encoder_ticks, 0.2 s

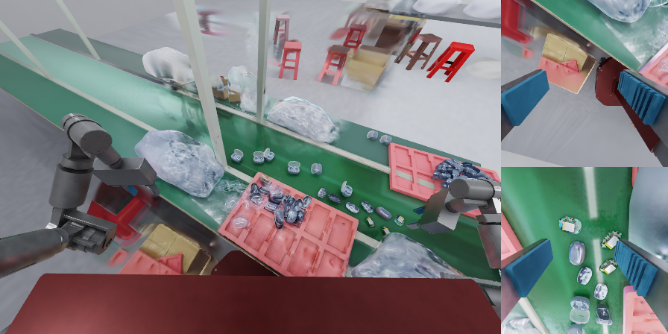R joints 117 -60 91 75 22 -96 -59, 297 -648 135, 12 -12 -99, -75 64 -17, 65. L joints -117 -76 112 -114 -31 133 -37, 342 389 266, -3 0 -100, 2 -100 0, 74. Torso joints 249. Base. Camera 59 1 814, 58 1 -81, 1 -100 -1
3374,1370,3078,2900,2297,959,1379,65,712,1180,3319,749,1695,3567,1629,74,249,0,0,2048

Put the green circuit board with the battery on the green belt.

3370,1370,3079,2913,2298,950,1381,66,712,1180,3319,749,1695,3567,1629,74,249,0,0,2048
